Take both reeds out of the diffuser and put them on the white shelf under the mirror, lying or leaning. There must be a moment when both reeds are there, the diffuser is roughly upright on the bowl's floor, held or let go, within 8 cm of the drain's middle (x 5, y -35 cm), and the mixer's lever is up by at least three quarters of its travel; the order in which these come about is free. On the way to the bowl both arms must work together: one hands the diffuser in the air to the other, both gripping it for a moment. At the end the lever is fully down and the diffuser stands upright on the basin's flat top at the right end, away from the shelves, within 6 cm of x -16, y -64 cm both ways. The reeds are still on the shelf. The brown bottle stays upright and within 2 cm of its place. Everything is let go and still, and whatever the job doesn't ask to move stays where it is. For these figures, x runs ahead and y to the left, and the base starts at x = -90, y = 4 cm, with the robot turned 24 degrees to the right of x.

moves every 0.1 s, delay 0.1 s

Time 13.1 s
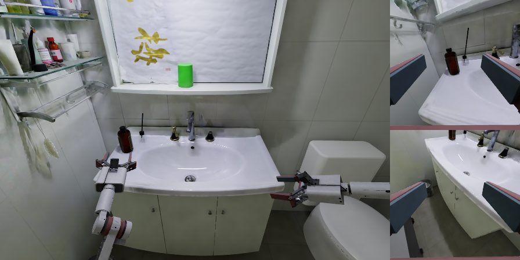C531 R565631371427547550555497583078e683599266 L421620411484500599596522516079e431662254 E500530

B519501498
B519501498
B519501499
B519501499
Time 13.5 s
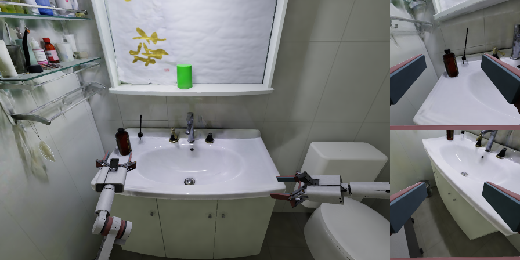C530 R567624368427547549554497584078e686592264 L423613406482500598596522517079e434655249 E500530

B519502499
B519502498
B519502498
B519501498
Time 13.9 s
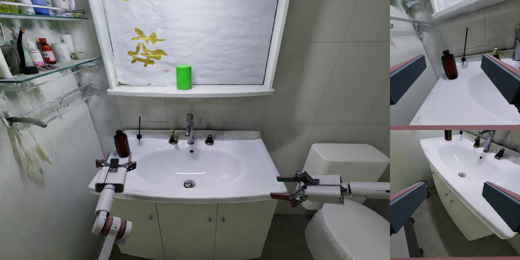C530 R565626370427547550555497583078e682594265 L421615410483500599596522516079e431657253 E500530

B519501499
B519501499
B520501499
B520501498
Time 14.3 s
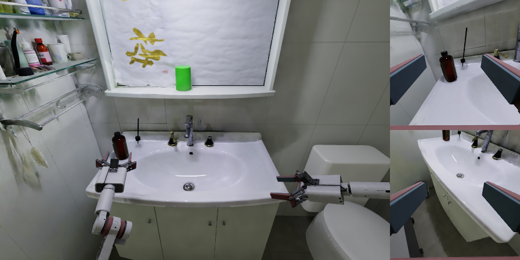C530 R565625367427547550555497584078e683593262 L421614407483500599596522516079e431656250 E500530

B520501498
B519501498
B519501498
B519502498
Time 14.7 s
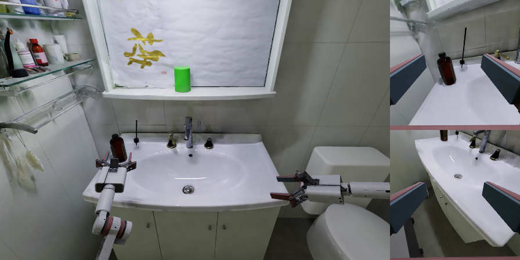C530 R565626370427547549555497584078e683594266 L421615409483500599596522517079e432657252 E500530

B519502499
B519502499
B519501498
B519501498
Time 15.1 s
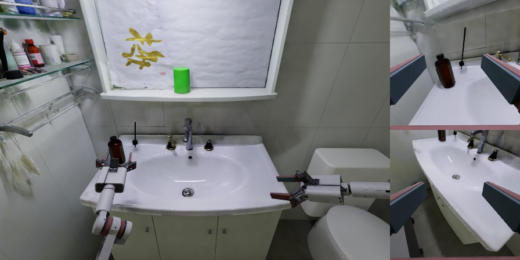C530 R567626368427547550555497584078e685594263 L423616408483500599596522516079e434657251 E500530

B519501498
B519501499
B519501499
B519501499
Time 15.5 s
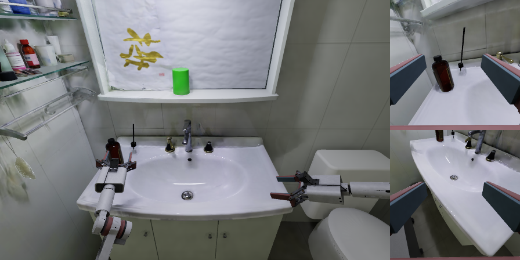C530 R565626369427547549554497584078e684594265 L421615408483500598596522517079e432657251 E500530

B519501498
B520501498
B520501498
B520501499
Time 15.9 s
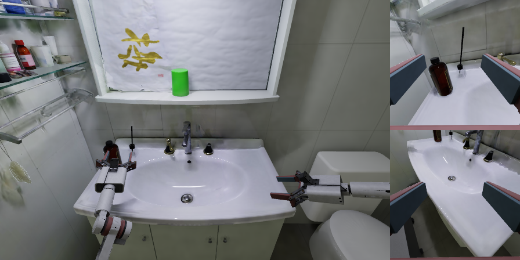C530 R570627370427547549554497584078e688595266 L425616408482500598596522517079e437658251 E500530

B519501499
B519501498
B519501498
B519501498
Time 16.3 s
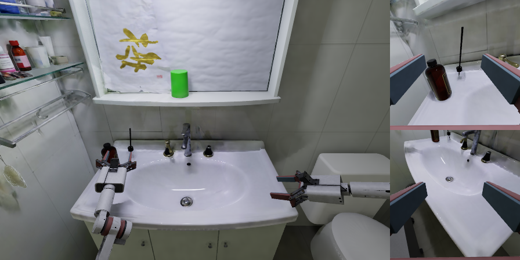C531 R568630369427547549554497584078e686598265 L424619408483500598596522517079e435661251 E500530

B519501498
B519501498
B519501499
B519501499
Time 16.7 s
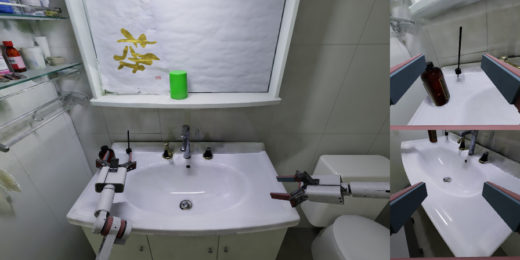C530 R566622366427547549554497584078e684590262 L422611405483500598596522517079e433653248 E500530

B519501499
B519501499
B519501498
B519501498
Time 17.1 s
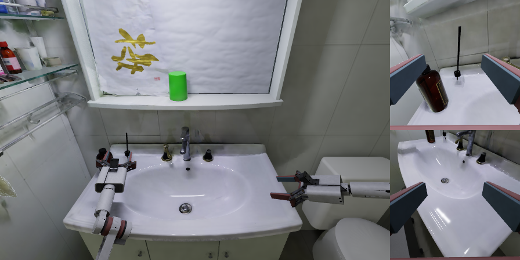C530 R568626370427547549554497584078e686594266 L423616408482500598596522517079e435657251 E500530

B519501498
B515500499
B510500499
hold
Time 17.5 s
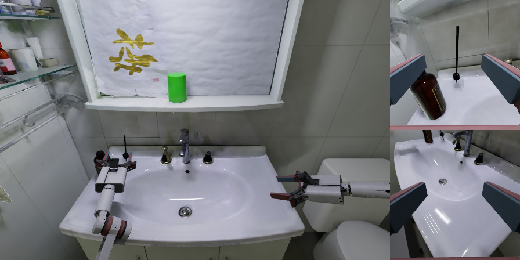C530 R566624368427547549555497584078e684592263 L422614407483500599596522517079e432655249 E500530

hold
hold
hold
hold
L499499503500500500460
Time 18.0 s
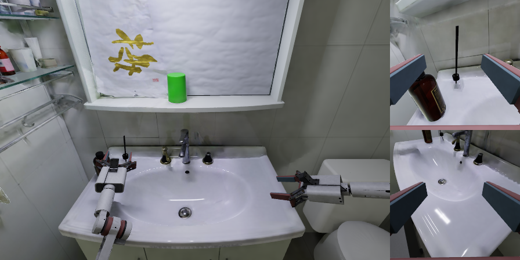C530 R564629365427547549555497584078e682597260 L420618404483500599596522516079e430660248 E500530

L499499507500500500460
L499498510500500500466e473503515
L499498513500500500486e465504519
L499496514
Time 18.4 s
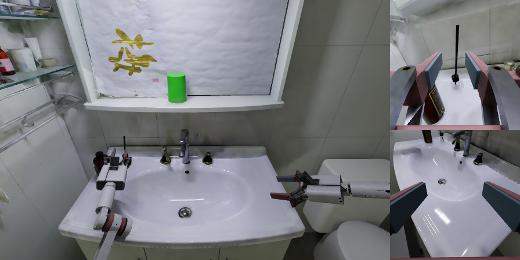C530 R564629365427547549555497584078e682597260 L420618408483501599596521517035e425661252 E500530

L499497514
L498497514e477499518
L498498514e472499519
L499496514
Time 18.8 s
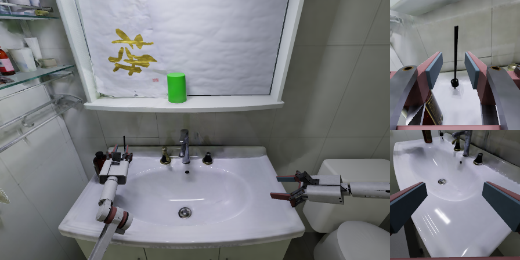C530 R564629365427547549555497584078e682597260 L419618414483500599596521517035e417661259 E500530

L499497513
L499498514e486496515
L498498514e483496516
L498497513
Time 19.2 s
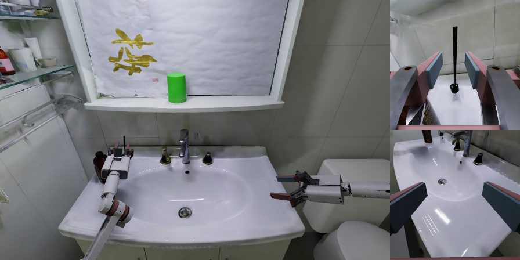C530 R564629365427547549555497584078e682597260 L419617420483500599596522517035e412659265 E500530

L499497511
L499498508
L499498505e489497507
L500499502500500499464e489498504
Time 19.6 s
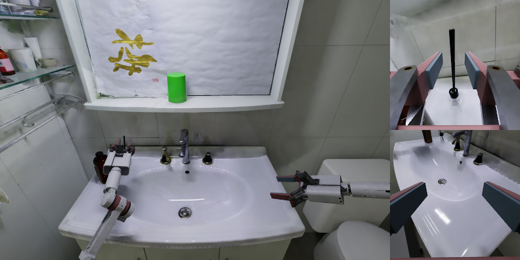C530 R565629365427547549555497584078e682597260 L419616423483500599596521517035e410658269 E500530

L500499500500501500464
L500500500500500500476
hold
hold
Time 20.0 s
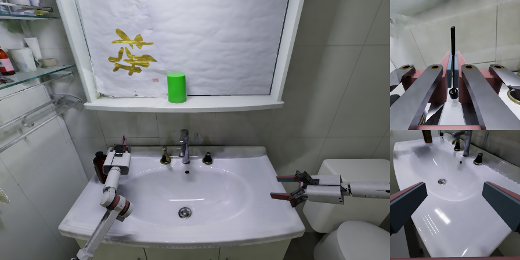C530 R564629365427547549555497584078e682597260 L419616423483500599596521516003e408658270 E500530

hold
hold
L500497501
L499495501499500499497
L498492502497501498497
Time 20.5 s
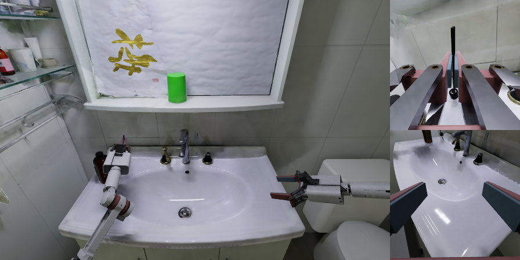C530 R564629365427547549555497584078e682597260 L419616424483501599596521516003e408657272 E500530

L498488504496500497497
L498485505496500497497
L498485504496500497497e493491520
L498485503497500497497
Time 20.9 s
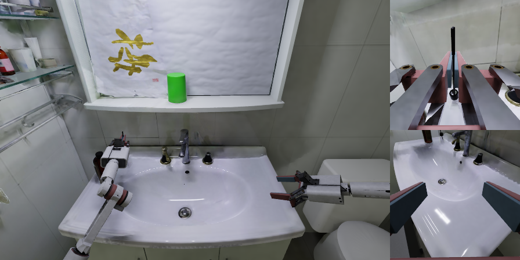C530 R564629365427547549555497584078e682597260 L418612425483509598597517515003e406655278 E500530

L499484503497500498497
L502486499499500499497
L504486496502500501497
L505489493503500502498
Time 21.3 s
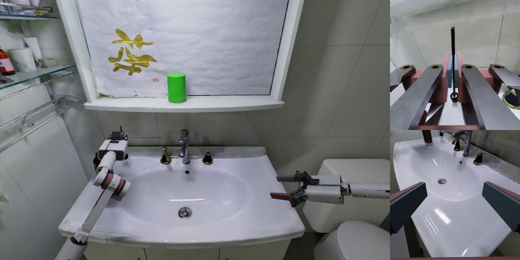C530 R564629365427547549555497584078e682597260 L418607425483511598598517515001e406653282 E500530

L505490492503500502500
L506490492503500502500
L506490492504500502500
L506490491504500502499
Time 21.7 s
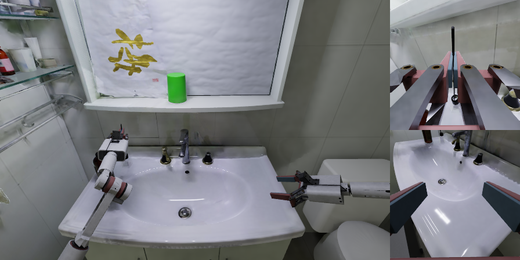C530 R564629365427547549555497584078e682597260 L420602422483505598597519516001e406654280 E500530

L506491491503500502499e495501497
L505492494502500502499e494500499
L503494496502500502499
L502497498
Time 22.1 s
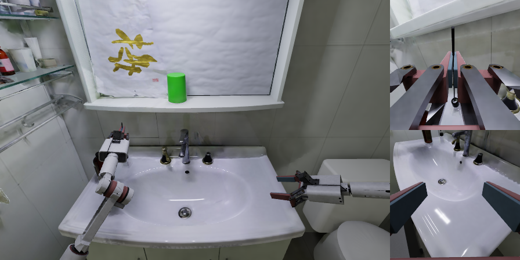C530 R564629365427547549555497584078e682597260 L422599419483501599596521517001e406655279 E500530

L501499499
hold
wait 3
L500498500499501501499
L501497500498501503499
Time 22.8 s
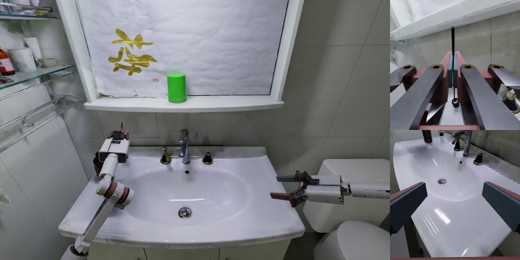C530 R564629365427547549555497584078e682597260 L423599419484501599596522516001e405654280 E500530

L503493500496501507499
L506491501493502509499
L506487501492502511499
L507485501491502513499
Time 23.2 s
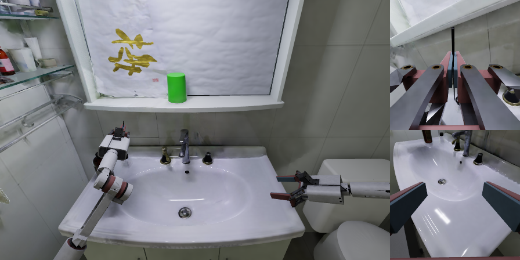C530 R564629365427547549555497584078e682597260 L424596419485508598593535512001e403650286 E500530

L507484502491503514499
L507484502491503514499
L506485502490503515499
L507484503490503515499
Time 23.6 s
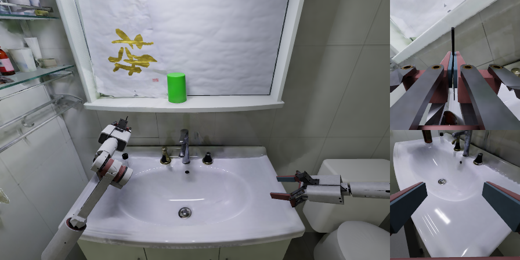C530 R564629365427547549555497584078e682597260 L427591419485520597583556501001e400642299 E500530

L507483503490503515499
L507484503490503515499
L506484503490503515499
L506485503489503516499
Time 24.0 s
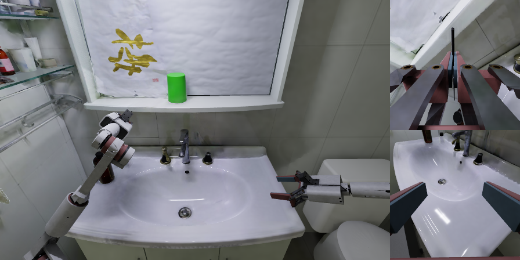C530 R564629365427547549555497584078e682597260 L429586420483531594568572488001e400630311 E500530

L507485503489503516499
L507484503490503515499
L506485502490503515499
L506485502490503515499
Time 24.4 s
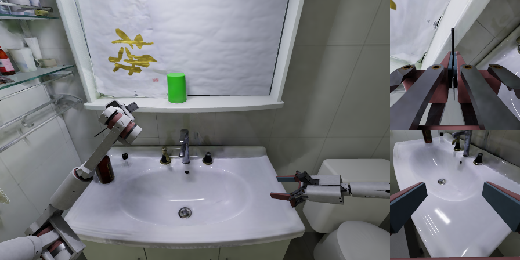C530 R564629365427547549555497584078e682597260 L431581421478541589549583473001e402616321 E500530

L507485503489503515499
L506485503489503516499
L506484502490503516499
L506485502490502515499e515468512
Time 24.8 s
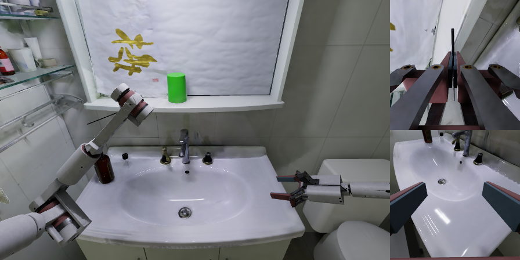C530 R564629365427547549555497584078e682597260 L434576422471549582528587458001e406602328 E500530

L506486503490502514499e517470510
L507487503490503514499
L506489505492502511499
L505491507495501507499
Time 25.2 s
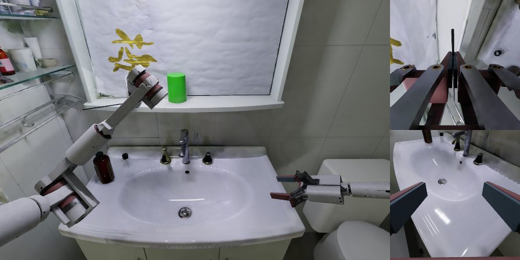C530 R565629365427547549555497584078e682597260 L436571424463553576510584446001e411590332 E500530

L505495510497501504499
L504498512
L504499512e510497500
L504500512e511497499
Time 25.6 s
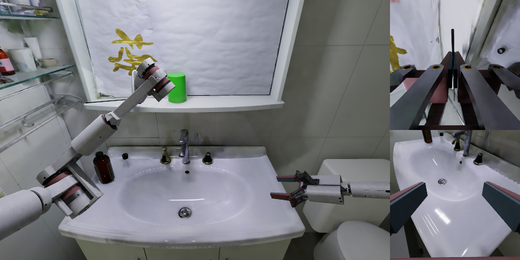C530 R564629365427547549555497584078e682597260 L438570429462553575506583445001e415585333 E500530

L505500512
L504499512
L504499512
L504499512
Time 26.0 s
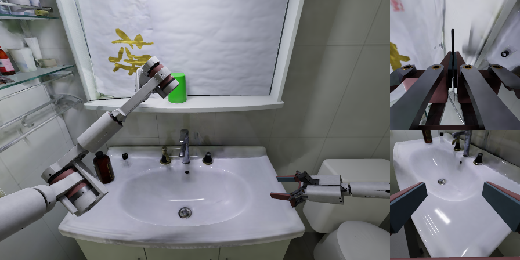C530 R565629365427547549555497584078e682597260 L440570434462553575506583444001e418583333 E500530

L504499512
L504499513
L504500512
L504500511
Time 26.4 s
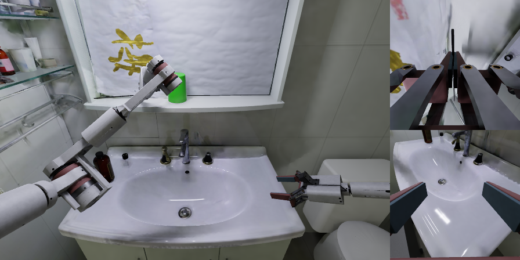C530 R565629365427547549555497584078e682597260 L442570440462553575506583444001e420580333 E500530

L503502510
L502503509
L501504507
L501505506
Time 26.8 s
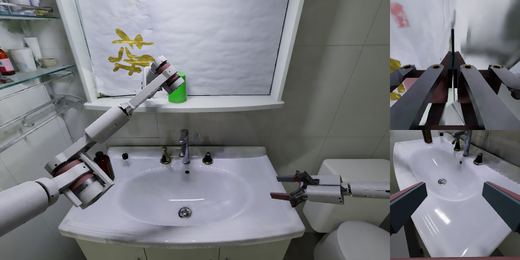C530 R565629365427547549555497584078e682597260 L443571444462553575506583444001e422578333 E500530

L501506506
L501505505
L500503503
L500502502
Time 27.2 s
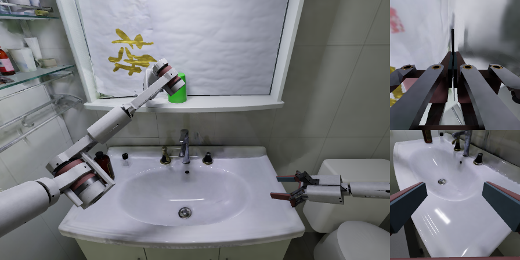C530 R565629365427547549555497584078e682597260 L443574446462553575506583444001e422578333 E500530

L500501500499501500517
L500500499499501500517
L500500500500500500513
hold
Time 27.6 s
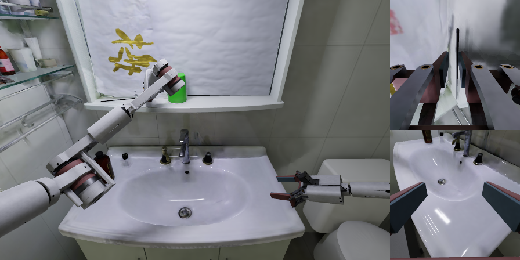C530 R565629365427547549555497584078e682597260 L443574446462554575506583444016e423578333 E500530

hold
hold
hold
L500497498
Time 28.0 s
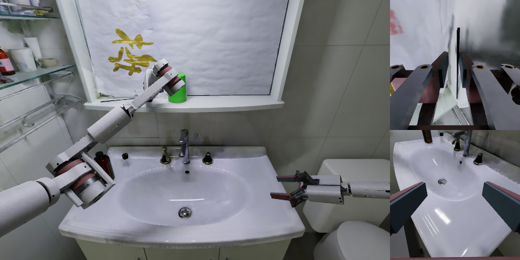C530 R565629365427547549555497584078e682597260 L443574446462554575506583444016e423577333 E500530

L501494497
L501491495500500500529
L502489493500500500529
L502488493500500500519
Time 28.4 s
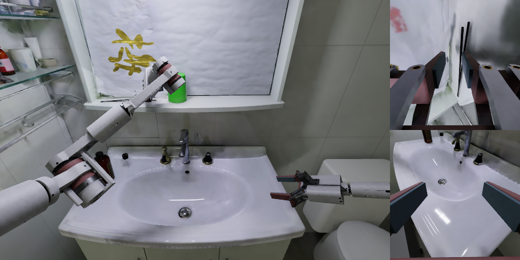C530 R565629365427547549555497584078e682597260 L443571444462554575506583444042e423577333 E500530

L501488492
L501488492
L501489492
L501490493
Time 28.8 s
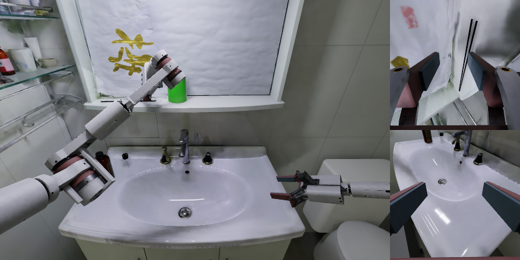C530 R565629365427547549555497584078e682597260 L444567441462554575506582444044e423575333 E500530

L501491494
L500495497
hold
hold
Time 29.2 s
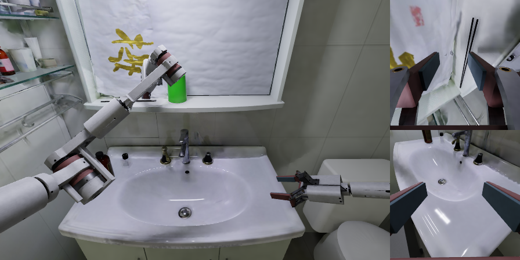C530 R565629365427547549555497584078e682597260 L444565439462554575506583444044e423575333 E500530

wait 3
L493502494499498498500e497503500
L475507479496494494500e491511500
L455514462493490489500e484520499
L445518453492488486500e479525498
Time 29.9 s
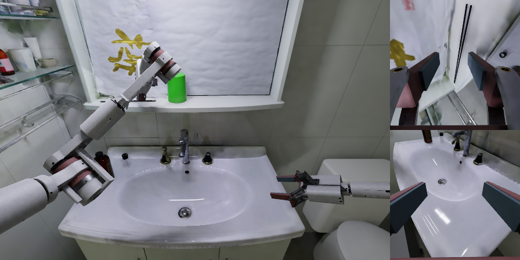C530 R565629365427547550555497584078e682597260 L434568430461562568518578440044e420578333 E500530

L448518454493489487500e480523498
L466513468495492492500e487516498
L486506487498497497500e495506499
L497500498
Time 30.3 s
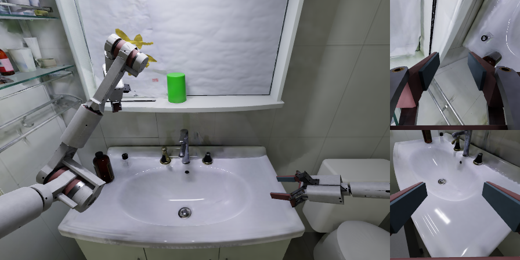C530 R564629365427547549555497584078e682597260 L418573417462571559534570437044e414585333 E500530

hold
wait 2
L497513502499497495500e500505499
L490547508495491483500e498516496
L485584511490484472500e496528492
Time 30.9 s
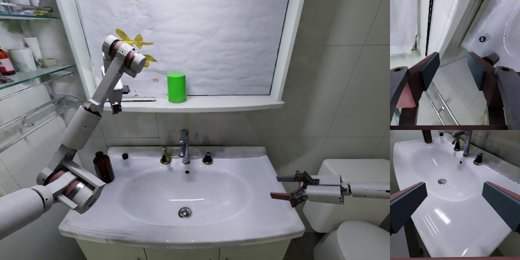C530 R565629365427547549555497584078e682597260 L418581419467577555545564438044e414589331 E500530

L485604506487479466500e496533489
L489598499487479469500e497532489
L494566496490485480500e498521492
L498526498496494492500e499508497
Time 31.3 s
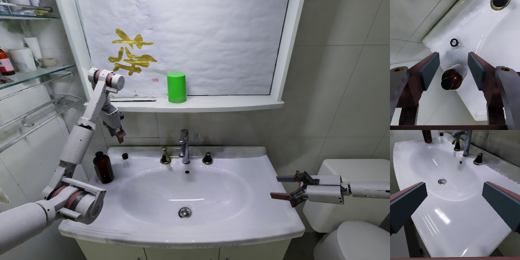C530 R565629365427547549555497584078e682597260 L412619419491594533581526448044e412599328 E500530

L500504500
hold
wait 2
L498505504500497498500e499498500
L494519516499490493500e496495502
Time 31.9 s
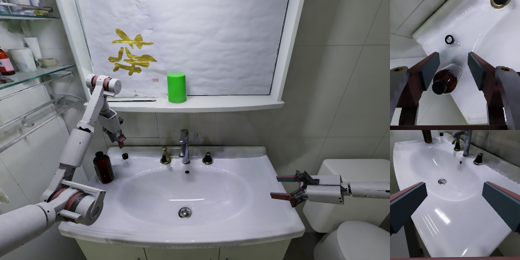C530 R565629365427547549555497584078e682597260 L413620420492594533583525450044e411600328 E500530

L491535526498482487500e493491503
L490543527497477484500e492490503
L492541522497479485500e493490503
L496528513498487490500e495493502
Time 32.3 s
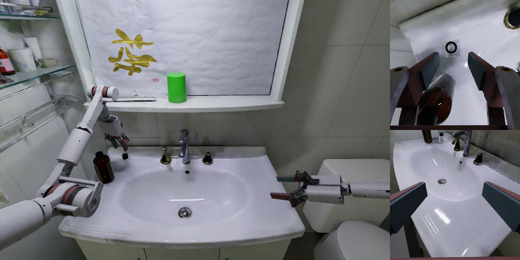C530 R565629365427547549555497584078e682597260 L410637431503596529597504477044e410598329 E500530

L498511504499495496500e498496501
hold
hold
hold
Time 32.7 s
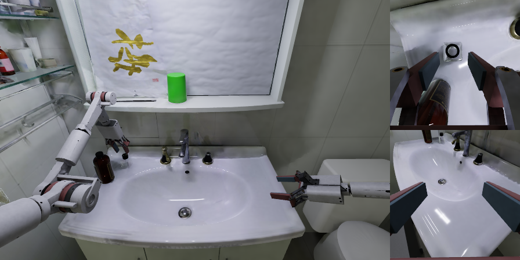C530 R565629365427547549555497584078e682597260 L409640432505596529598501481044e409597329 E500530

hold
L500502501
L500503501
L499507502
L499510503
L499512503
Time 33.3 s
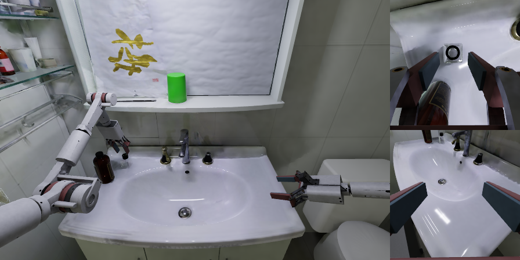C530 R565629365427547549555497584078e682597260 L409642434505596529598501481044e408597329 E500530

L500513503
L500513503e493500500
L500512503e492500500
L498506501
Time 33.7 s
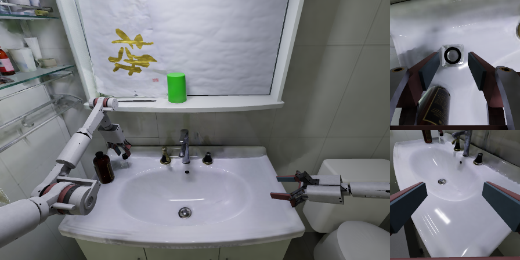C530 R565629365427547549555497584078e682597260 L409647435505596529598500481044e407598329 E500530

L499504501
L500506502
L501504501
L500501500
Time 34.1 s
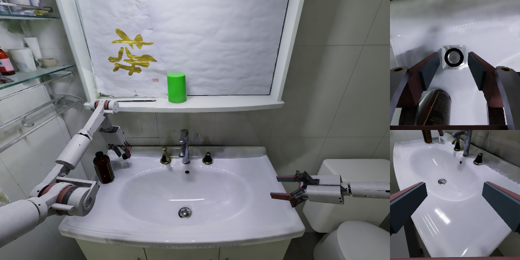C530 R565629365427547549555497584078e682597260 L409649436505596529598500481044e406598329 E500530

L500501500500500500471
L500500500500500500471
L500500500499500500480
L500500500500500500488
